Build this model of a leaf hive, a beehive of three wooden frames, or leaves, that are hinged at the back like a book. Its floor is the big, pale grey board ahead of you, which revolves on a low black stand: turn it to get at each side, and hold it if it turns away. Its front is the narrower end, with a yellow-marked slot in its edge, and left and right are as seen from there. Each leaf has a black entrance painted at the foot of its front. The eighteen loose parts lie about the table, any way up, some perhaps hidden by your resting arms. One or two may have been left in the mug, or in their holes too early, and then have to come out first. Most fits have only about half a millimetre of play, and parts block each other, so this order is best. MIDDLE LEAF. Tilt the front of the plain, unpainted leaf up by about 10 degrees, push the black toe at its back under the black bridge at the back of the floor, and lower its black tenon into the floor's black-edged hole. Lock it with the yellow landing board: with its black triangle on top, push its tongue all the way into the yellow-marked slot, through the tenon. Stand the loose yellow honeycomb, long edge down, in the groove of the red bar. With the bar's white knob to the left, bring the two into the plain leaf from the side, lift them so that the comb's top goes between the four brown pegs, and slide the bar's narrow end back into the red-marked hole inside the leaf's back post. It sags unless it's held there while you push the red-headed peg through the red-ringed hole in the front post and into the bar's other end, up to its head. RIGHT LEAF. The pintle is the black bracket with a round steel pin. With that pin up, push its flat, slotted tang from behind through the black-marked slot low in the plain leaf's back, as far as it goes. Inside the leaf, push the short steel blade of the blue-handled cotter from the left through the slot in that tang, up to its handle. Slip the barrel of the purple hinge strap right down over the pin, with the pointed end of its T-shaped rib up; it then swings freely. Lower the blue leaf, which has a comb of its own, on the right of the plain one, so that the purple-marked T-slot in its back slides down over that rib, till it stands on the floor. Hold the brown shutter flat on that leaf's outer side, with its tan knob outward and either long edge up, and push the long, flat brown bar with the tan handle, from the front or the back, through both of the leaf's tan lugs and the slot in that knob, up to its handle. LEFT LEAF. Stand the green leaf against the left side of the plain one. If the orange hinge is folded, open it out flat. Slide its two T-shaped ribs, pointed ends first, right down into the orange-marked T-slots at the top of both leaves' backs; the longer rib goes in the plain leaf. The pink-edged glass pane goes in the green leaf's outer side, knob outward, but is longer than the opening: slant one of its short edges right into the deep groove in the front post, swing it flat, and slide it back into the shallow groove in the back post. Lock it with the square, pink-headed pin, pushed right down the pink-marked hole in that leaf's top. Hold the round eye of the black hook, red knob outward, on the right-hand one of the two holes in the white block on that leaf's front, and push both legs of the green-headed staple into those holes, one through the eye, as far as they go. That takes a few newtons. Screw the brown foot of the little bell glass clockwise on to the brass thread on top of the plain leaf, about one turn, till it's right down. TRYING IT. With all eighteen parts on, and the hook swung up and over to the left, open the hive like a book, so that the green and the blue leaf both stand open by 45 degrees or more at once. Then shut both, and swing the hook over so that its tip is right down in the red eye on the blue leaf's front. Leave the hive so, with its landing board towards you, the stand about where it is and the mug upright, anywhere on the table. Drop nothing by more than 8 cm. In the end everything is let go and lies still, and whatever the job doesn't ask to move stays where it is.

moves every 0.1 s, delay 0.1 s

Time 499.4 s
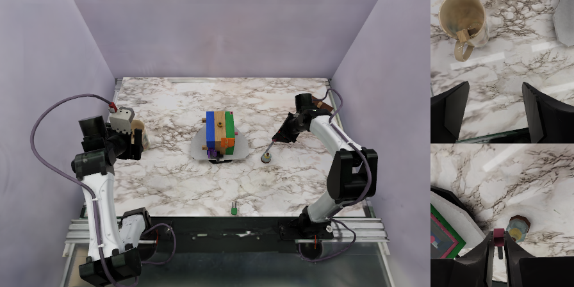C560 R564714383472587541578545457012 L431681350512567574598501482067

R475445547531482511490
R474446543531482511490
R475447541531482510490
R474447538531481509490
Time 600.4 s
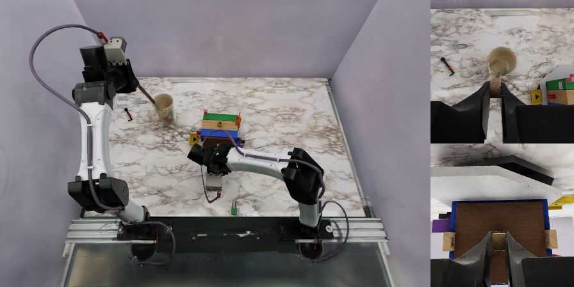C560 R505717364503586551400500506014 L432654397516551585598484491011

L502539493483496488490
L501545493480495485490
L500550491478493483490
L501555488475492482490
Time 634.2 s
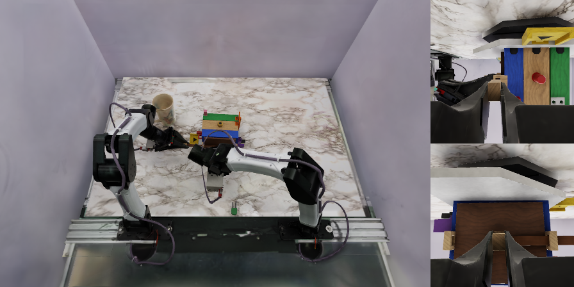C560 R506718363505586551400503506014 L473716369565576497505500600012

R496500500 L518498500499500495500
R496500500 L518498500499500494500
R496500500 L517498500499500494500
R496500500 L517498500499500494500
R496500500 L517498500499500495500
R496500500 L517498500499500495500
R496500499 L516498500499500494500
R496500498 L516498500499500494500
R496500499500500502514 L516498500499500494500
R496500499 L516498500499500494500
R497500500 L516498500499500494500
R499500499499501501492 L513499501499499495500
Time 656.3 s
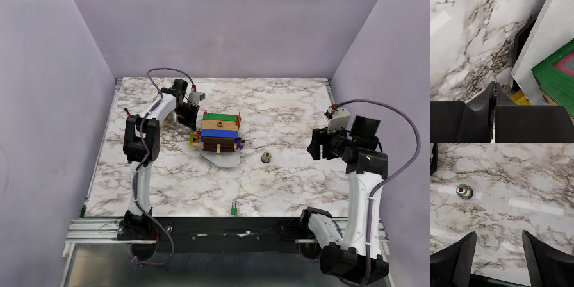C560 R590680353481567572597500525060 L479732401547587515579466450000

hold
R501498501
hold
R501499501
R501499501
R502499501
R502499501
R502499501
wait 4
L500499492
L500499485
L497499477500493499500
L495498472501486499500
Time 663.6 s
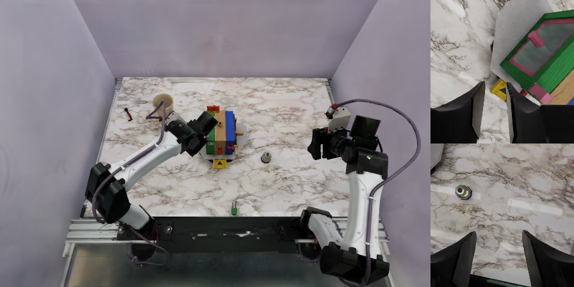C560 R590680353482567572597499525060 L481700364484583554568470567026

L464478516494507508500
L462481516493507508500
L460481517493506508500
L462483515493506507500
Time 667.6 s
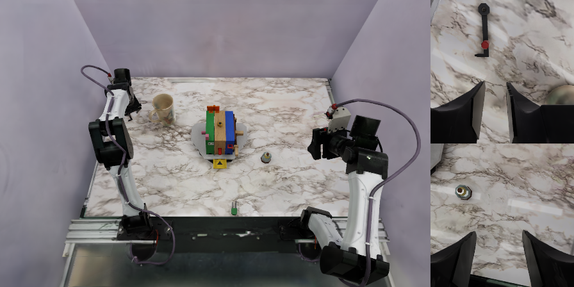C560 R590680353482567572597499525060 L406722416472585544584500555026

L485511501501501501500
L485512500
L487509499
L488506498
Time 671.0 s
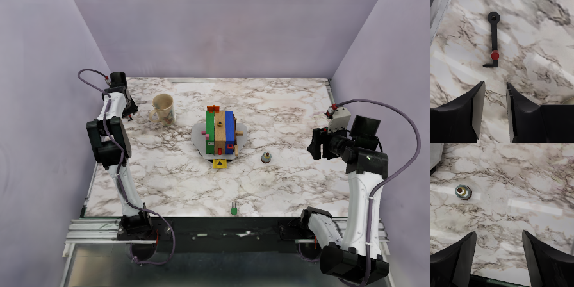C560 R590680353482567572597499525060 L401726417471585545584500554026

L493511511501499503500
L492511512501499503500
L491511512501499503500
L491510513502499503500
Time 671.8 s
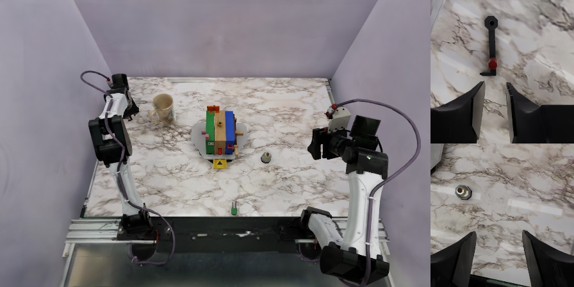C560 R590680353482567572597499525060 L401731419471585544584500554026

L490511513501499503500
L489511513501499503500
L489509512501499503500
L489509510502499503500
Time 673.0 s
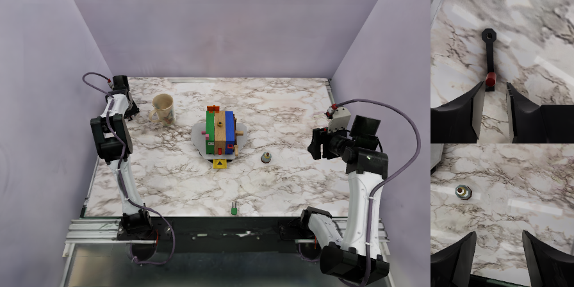C560 R590680353482567572597499525060 L399735422470584545584500555026

L494503503
L496501500
hold
hold
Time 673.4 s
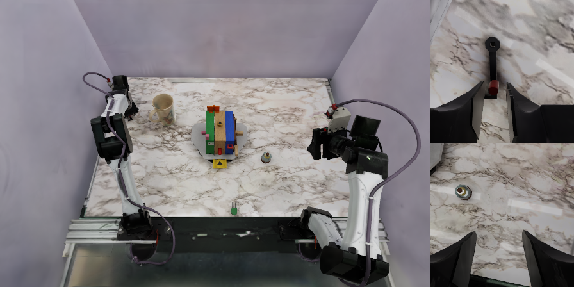C560 R590680353482567572597499525060 L397736423468584545583502555026

hold
hold
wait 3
L501500500500501499473
L501500500500501499473
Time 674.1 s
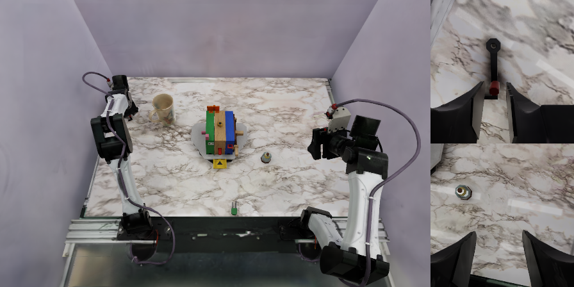C560 R590680353482567572597499525060 L397736423468583545583502555016

L501500500500501499484
L502500500500500499491
L501500500500500499491
L501500500500500499491
hold
L502501499
L502501499
L502501499
L501501499
L501501499
hold
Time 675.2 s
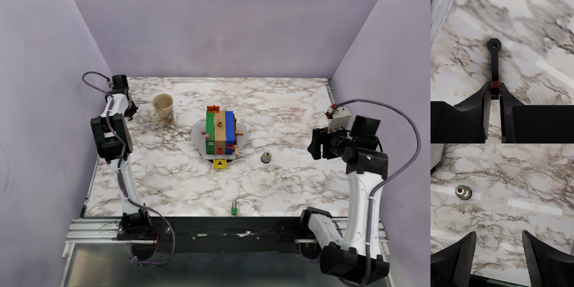C560 R590680353482567572597499525060 L397736423469584545584502555010

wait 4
L500493499
L500485499
L504471501502500500490
L508459502505499500490
L518445503510498499490
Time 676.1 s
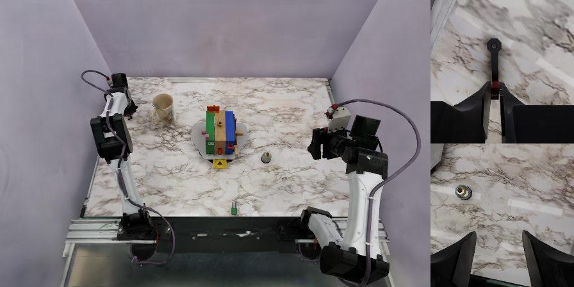C560 R590680353482567572597499525060 L397733423469584545583502555010

L527429505515497498490
L524431506515497499490
L533425505517498498490
L538429500517498497490
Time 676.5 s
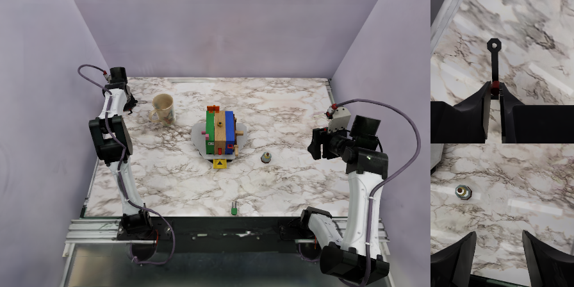C560 R590680353482567572597499525060 L402719425469579552582494557010

L546434489514496495490
L553436480513496494490
L552444474509496494490
L546455471507495495490
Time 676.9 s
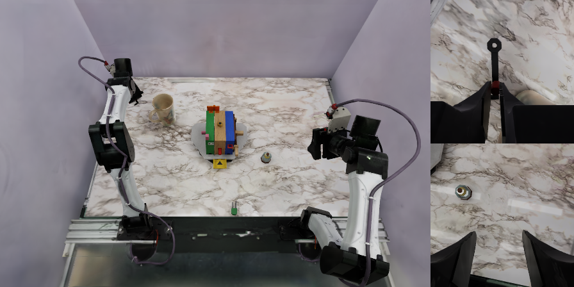C560 R590680353482567572597499525060 L416702423473574561581483557010

L538465469504494495490
L533476464500493496490
L532480461499494496490
L532481458498494497490
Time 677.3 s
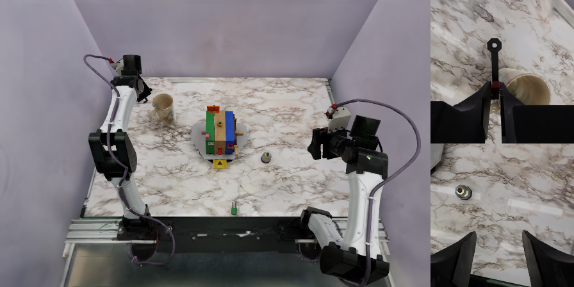C560 R590680353482567572597499525060 L428694416475574562578477558010

L522484467499495498490
L520485465499495499490
L519488462498494499490
L523491454496494499490
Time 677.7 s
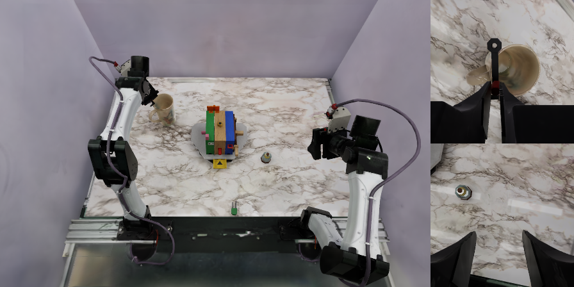C560 R590680353482567572597499525060 L435691408477577560575475561010

L519490463497496500490
L517490461497496501490
L514492458496495501490
L516495450494494502490
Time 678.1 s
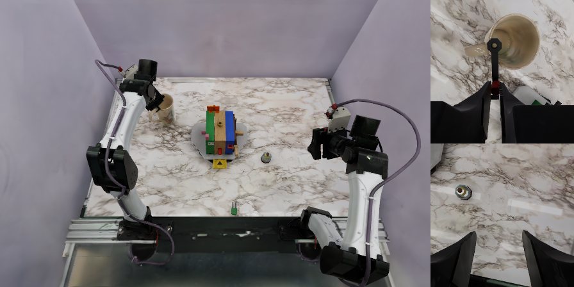C560 R590680353482567572597499525060 L442688399477579557573476563010

L512494458496495502490
L509495456496495503490
L506498454494495503490
L507502447492495504490
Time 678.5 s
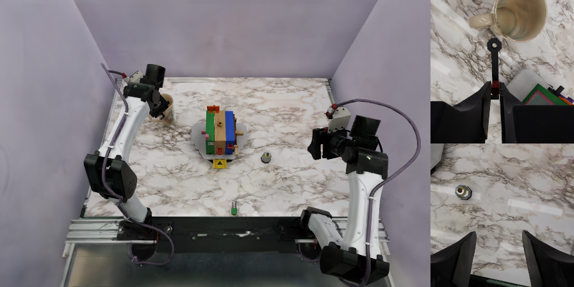C560 R590680353482567572597499525060 L448687389477582552572478566010

L506501457494496504490
L505504456494495505490
L504507454494495506490
L507511448493495506490
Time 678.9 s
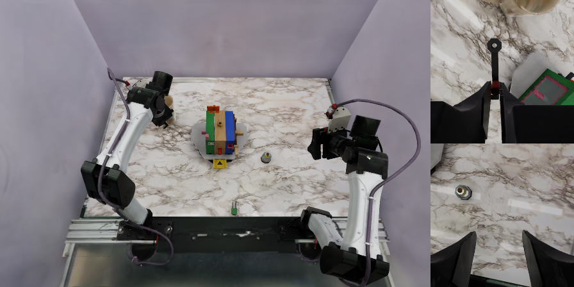C560 R590680353482567572597499525060 L452688378476585547571483569010

L503507457495496506490
L501508458496495506490
L499512458496494507490
L502517451494495509490
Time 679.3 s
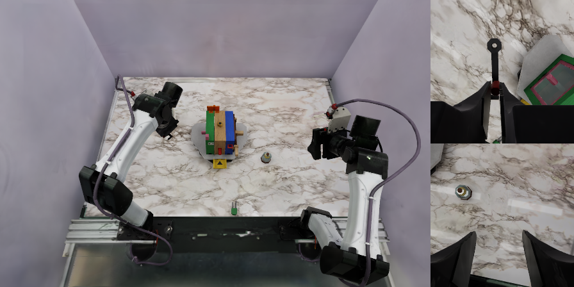C560 R590680353482567572597499525060 L457690367474587541570488571010

L506524454495496509490
L507528460496495509490
L505530467498495509490
L505533473500495508490
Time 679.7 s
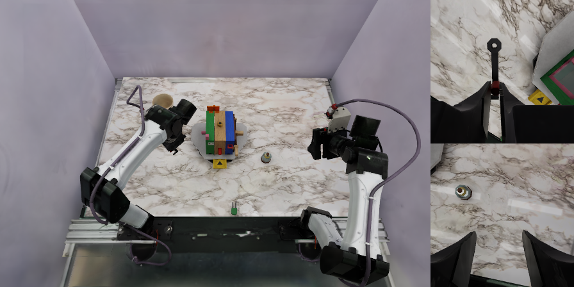C560 R590680353482567572597499525060 L463699356470589535570496571010

L506535477501496508490
L507538480502496507490
L510539485504496506490
L511542490504497506490
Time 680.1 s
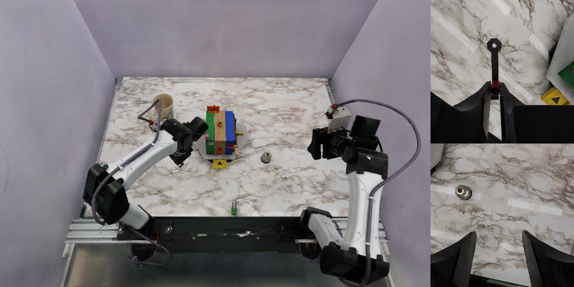C560 R590680353482567572597499525060 L468709349467588532569499573010

L509542492504497506490
L505533495504498505490
L502527495504498504490
L499522495504499504490
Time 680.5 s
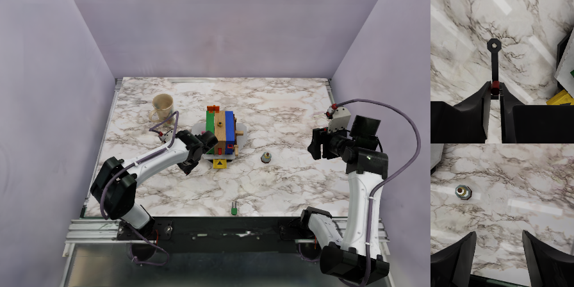C560 R590680353482567572597499525060 L473720347466588532567499574010

L497522493504499505490
L495521492503500506490
L494518493503500506490
L493515494503500506490
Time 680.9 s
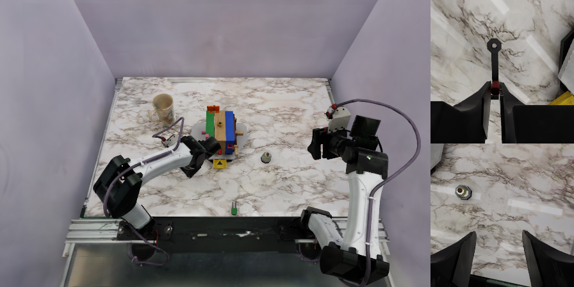C560 R590680353482567572597499525060 L475725345466588533567498574010

L492514494502500507490
L491514493502501507490
L491514493502501507490
L489512492502501507490
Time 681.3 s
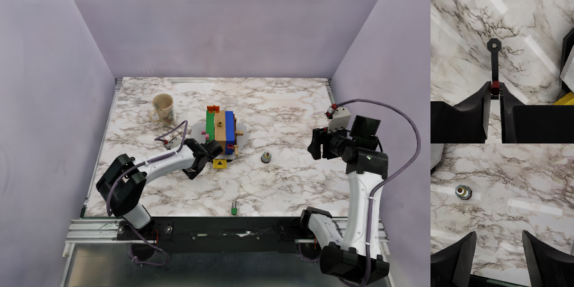C560 R590680353482567572597499525060 L476728345466588534566497575010

L489509494502501507490
L488507495502501507490
L487505495501501507490
L486505494501501508490
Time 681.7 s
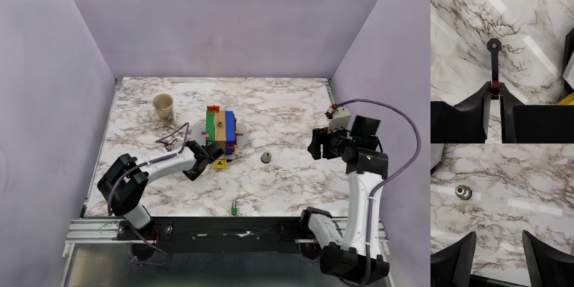C560 R590680353482567572597499525060 L477729345467588534566496575010

L486505494501501508490
L486505494501501508490
L488504495501501507490
L491502497500501505490
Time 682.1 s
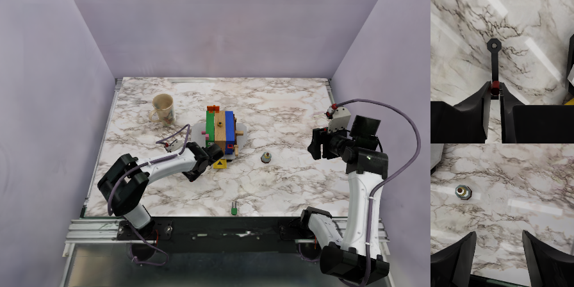C560 R590680353482567572597499525060 L475730344464586535567498574010

L494500498500500503490
L496500498
L497500498
L498500498
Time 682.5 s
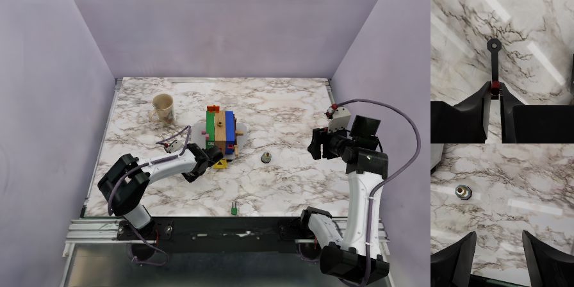C560 R590680353482567572597499525060 L474730344461585536567499574010

hold
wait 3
L501503500501501500490
L501506500502501501490
L501506500
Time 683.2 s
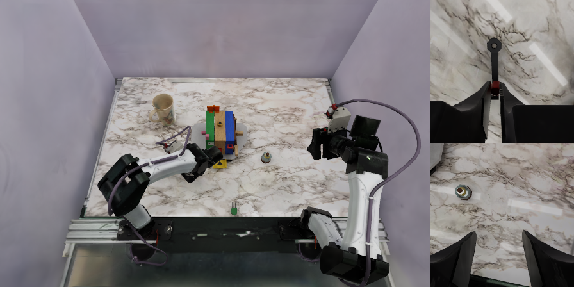C560 R590680353482567572597499525060 L473731342460585535567501574010

L504506503504501501490
L504507505505500501490
L504507505505500501490
L504508505505500501490
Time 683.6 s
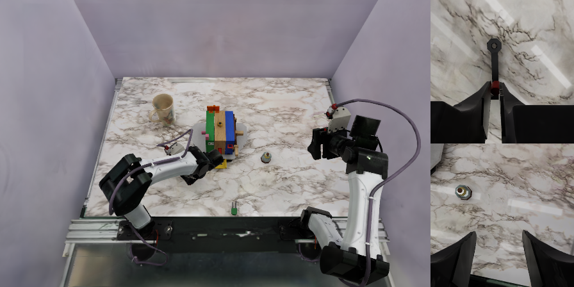C560 R590680353482567572597499525060 L473733342458583537568502574010

L504508505505500501490
L505506505505500500490
L504507505504500500490
L504508505504500499490
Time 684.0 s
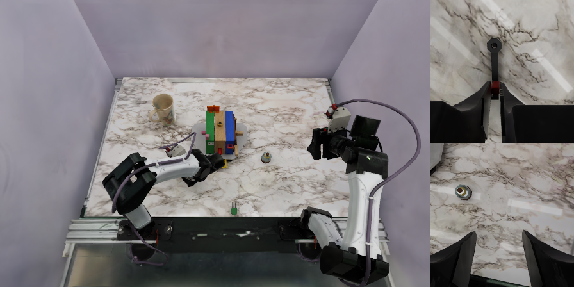C560 R590680353482567572597499525060 L473735342457581538568502573010

L504507505503500499490
L504505505
L500500500500500500490
hold
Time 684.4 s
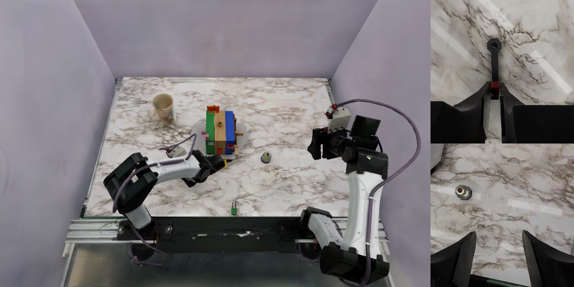C560 R590680353482567572597499525060 L472736342456581539568501573010

hold
hold
L500500500500500500517
L500500500500500500517
L500500500500500500516
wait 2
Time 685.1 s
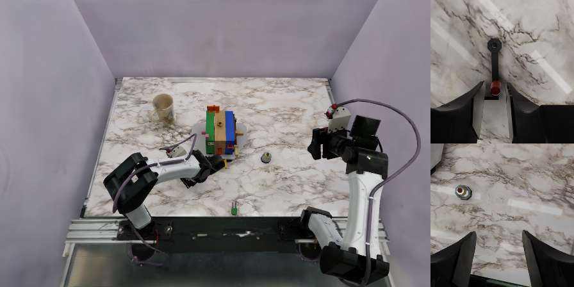C560 R590680353482567572597499525060 L472736342456581539568501573026

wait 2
L503494497
L507487494
L513477489
L519467487
L532470488500506496511
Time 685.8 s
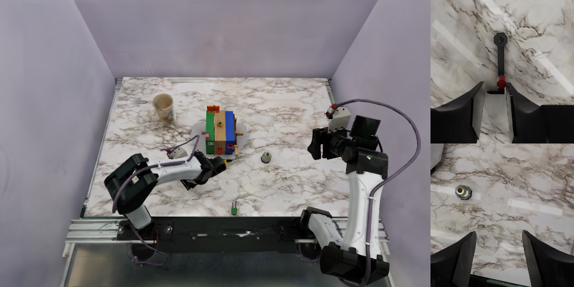C560 R590680353482567572597499525060 L474732339455580539569503572026

L539479486497513496511
L543488482495519496508
L547493480493522495500
L536496484493517496500
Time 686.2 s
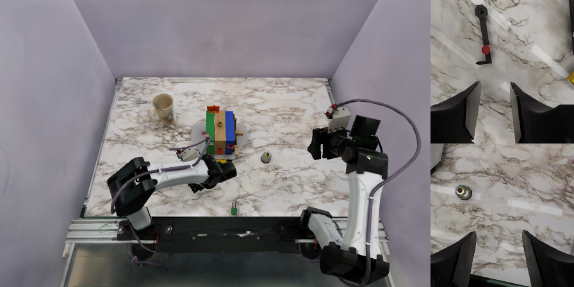C560 R590680353482567572597499525060 L485728334463581546579502561036

L537497483492518496500
L542497481492520495500
L539497484493517495500
L543497480493520494500
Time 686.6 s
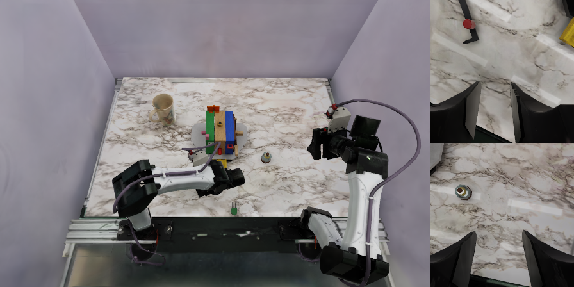C560 R590680353482567572597499525060 L493727329471583547589505546036

L544496478493521494500
L538496482494518494500
L540495480494518494500
L538495480494518494500
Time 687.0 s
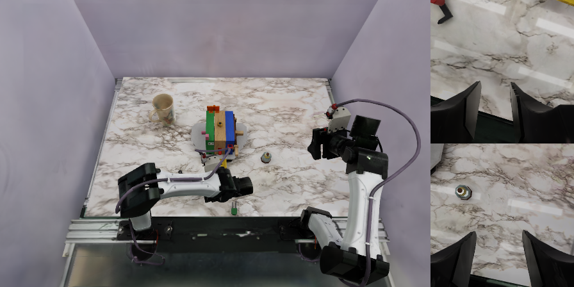C560 R590680353482567572597499525060 L500727324480585548595506530036

L538495479494517494500
L537495479494516494500
L532495482495514494500
L530495484495512494500
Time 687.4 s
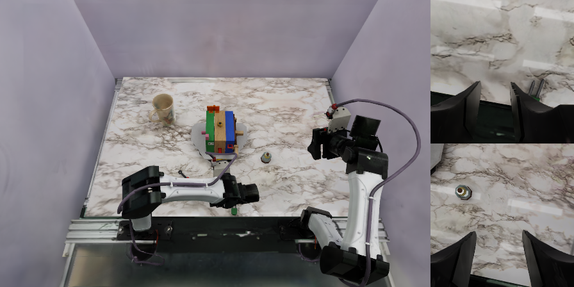C560 R590680353482567572597499525060 L507727318487587548599506516036

L529495484495512494500
L529495484495512494500
L529495483495512494500
L529495482495512494500
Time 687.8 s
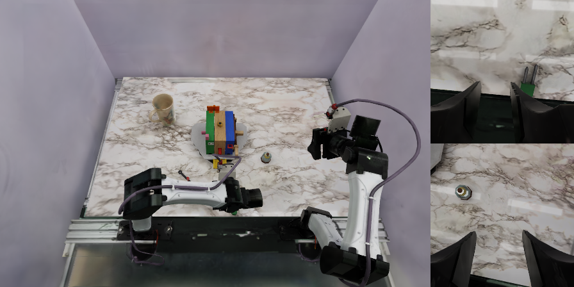C560 R590680353482567572597499525060 L510727315492588547600506507036

L529494482495512494500
L529494482495512494500
L528494483496511494500
L527494484496510494500
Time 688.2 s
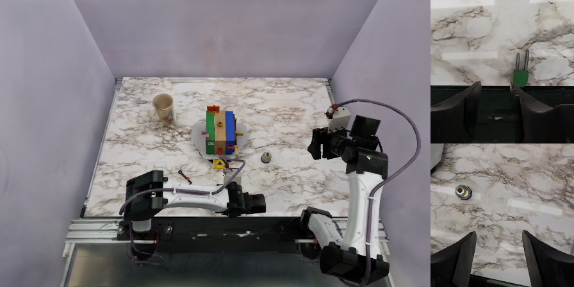C560 R590680353482567572597499525060 L513727311496588546600506497036

L525494485496509494500
L523494488496507494500
L522494489496506494500
L523494489496507494500
